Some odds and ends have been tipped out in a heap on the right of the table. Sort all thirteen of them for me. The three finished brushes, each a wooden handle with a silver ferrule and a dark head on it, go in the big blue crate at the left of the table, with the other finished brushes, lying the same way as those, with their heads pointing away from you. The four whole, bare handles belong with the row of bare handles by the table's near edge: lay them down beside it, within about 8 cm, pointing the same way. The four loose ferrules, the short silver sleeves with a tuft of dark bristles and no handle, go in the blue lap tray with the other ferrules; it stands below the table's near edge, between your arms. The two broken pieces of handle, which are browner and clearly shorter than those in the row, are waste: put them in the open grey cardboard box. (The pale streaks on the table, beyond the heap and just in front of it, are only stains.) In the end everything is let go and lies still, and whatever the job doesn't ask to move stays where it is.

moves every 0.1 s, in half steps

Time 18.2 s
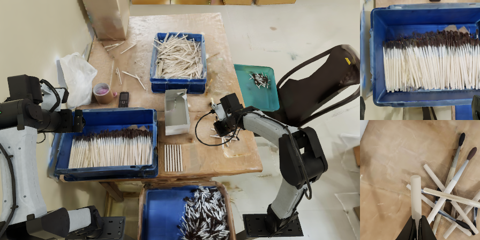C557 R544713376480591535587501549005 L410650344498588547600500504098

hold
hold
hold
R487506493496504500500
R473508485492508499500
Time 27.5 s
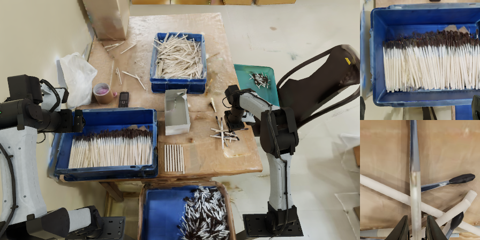C557 R562731385500600499520499402017 L410650344498588547600500504098

R502504504
hold
hold
hold
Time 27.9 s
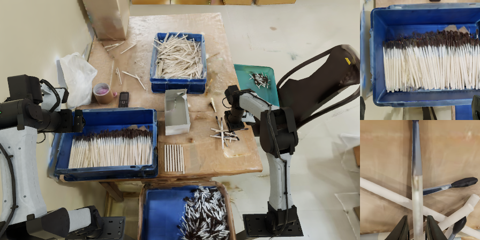C557 R563731386501600499520499402017 L410650344498588547600500504098

hold
R498500500500500500495
R498500500500500500495
R498500500500500500494
R498500500500500500495
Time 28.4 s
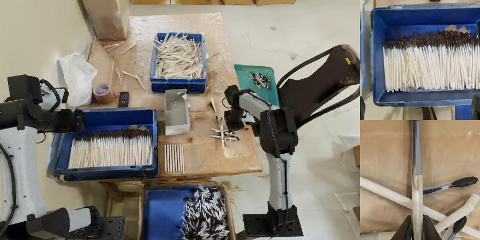C557 R563731386501600499520499402009 L410650344498588547600500504098

R500500500500500500495
R500500502500500500495
R500500500500500500495
R500500502500500500495
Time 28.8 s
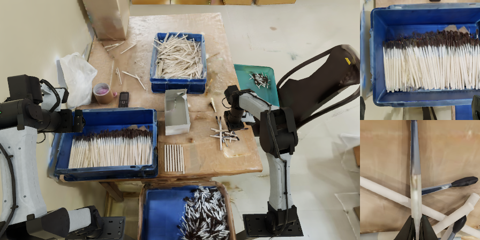C557 R562731386501600499520499402007 L410650344498588547600500504098

R500492500500500500507
R500484502
R502460502
R502436502
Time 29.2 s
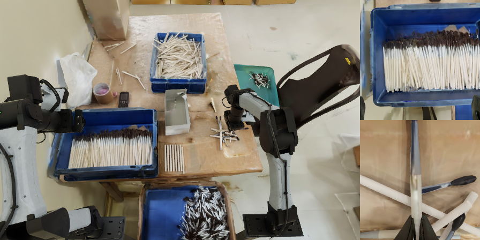C557 R562730386502600499520499402007 L410650344498588547600500504098

R489414493
R476402480
R466414473
R462424472
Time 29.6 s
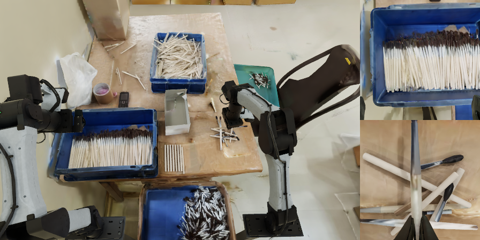C557 R558723384502600497522497402007 L410650344498588547600500504098

R477440484
R493454491504504502500
R502460498504504502500
R502460500506504503500
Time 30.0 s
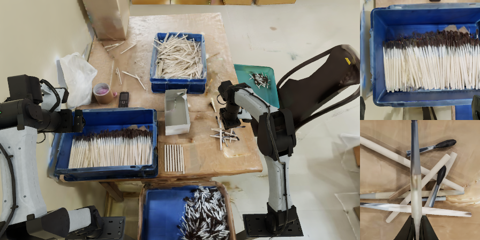C557 R556721382503600496522496402007 L410650344498588547600500504098

R502460502506502503500
R504460504508502503500
R502464504508502503500
R500470504506502503500
